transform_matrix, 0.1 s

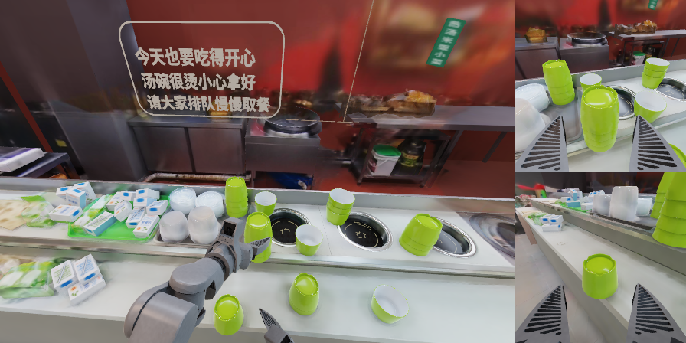R 335 49 -15, 61 61 -50, 70 -71 0, 119. L 522 42 188, 81 -30 -51, -34 -94 0, 119. Base. Camera 59 23 734, 84 -1 -54, -1 -100 0
right matrix: 0.357 0.705 0.613 0.335 0.352 -0.709 0.610 0.049 0.865 -0.002 -0.501 -0.015; gripper: 0.119
left matrix: 0.476 -0.344 0.809 0.522 -0.174 -0.939 -0.296 0.042 0.862 0.000 -0.507 0.188; gripper: 0.119
base: 0.000 0.000 0.000

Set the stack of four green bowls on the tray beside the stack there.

left matrix: 0.476 -0.342 0.810 0.551 -0.176 -0.940 -0.294 0.032 0.862 -0.003 -0.507 0.173
